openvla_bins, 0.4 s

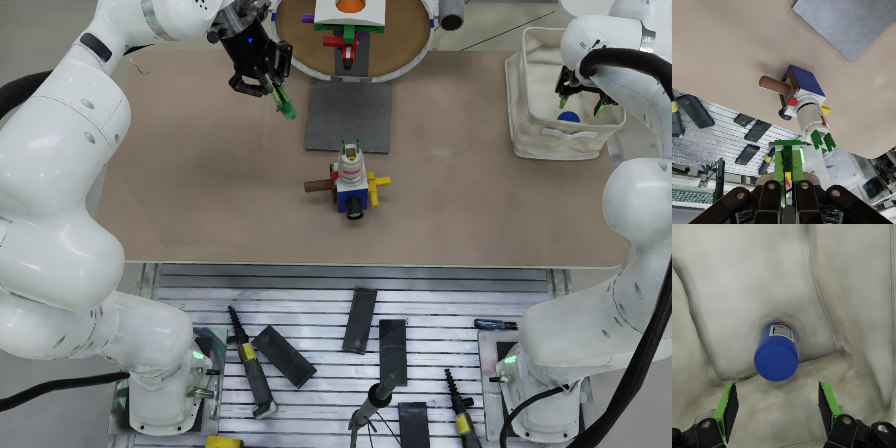R 539 -261 1255, 1 42 91, 96 24 -13, 69. L -106 -237 1057, 36 56 75, 79 -61 8, 7. Camera 1165, -1 -42 -91

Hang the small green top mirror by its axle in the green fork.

128 128 128 128 128 128 203 160 135 120 141 125 163 1
